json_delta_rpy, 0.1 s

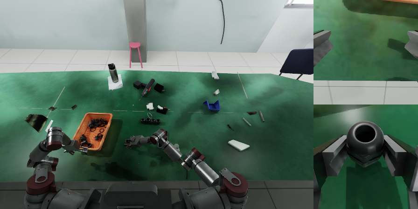R 445 152 34, 29 64 -71, 91 -41 0, 41. L 320 467 110, 2 0 -100, 0 -100 0, 83. Camera -80 -62 1164, 64 -3 -77, -1 -100 2

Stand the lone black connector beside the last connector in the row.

{"right": {"position": {"x": -0.6, "y": 0.5, "z": 4.5}, "grip": 0.00}}
